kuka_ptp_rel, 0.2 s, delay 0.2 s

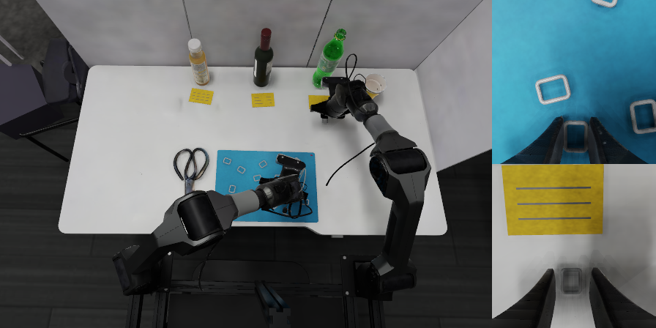R joints 11 135 -104 -5 52 13, 505 -230 32, 23 -1 -97, 0 -100 1, 25. L joints -64 129 -87 19 45 -57, 249 -71 16, 24 -4 -97, -30 -95 -3, 18. Camera 40 47 912, 30 -1 -95, 2 -100 1

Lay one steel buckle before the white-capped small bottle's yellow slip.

R: PTP_REL {A1 0.91, A2 -2.78, A3 3.58, A4 0.03, A5 -0.73, A6 -0.12}
R: GRIP(31.2)
L: PTP_REL {A1 0.16, A2 -1.37, A3 -0.45, A4 -0.58, A5 1.81, A6 0.87}
L: GRIP(10.8)
